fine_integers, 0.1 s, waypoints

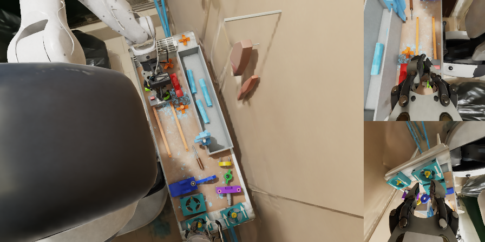R 228 -271 73, 12 5 -99, -91 41 -9, 27. L 208 228 82, 6 -79 -61, -100 -8 0, 0. Camera 216 -62 1056, 5 18 -98, 97 -25 0
22788,-27139,7313,-16375,25336,-338,2668,20803,22752,8231,17511,-16136,8608,0

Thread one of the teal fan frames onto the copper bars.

20840,-27016,5802,-20642,23017,-360,2714,20813,22759,8231,17491,-16130,8613,0
